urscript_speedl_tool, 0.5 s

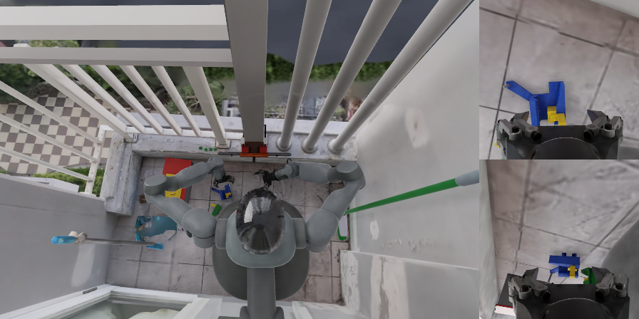R -15 1696 323, -72 68 -10, 23 11 -97, 84. L -202 1720 308, 8 98 -20, 97 -3 23, 91. Camera 1834, -6 96 27, 100 7 0

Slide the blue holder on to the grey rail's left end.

speedl(in_tool([0.000, 0.001, 0.000, 0.00, 0.00, 0.00]), a=5) # right
rq_move(33) # right
speedl(in_tool([0.001, -0.023, 0.033, 0.00, -0.05, -0.05]), a=5) # left
rq_move(12) # left
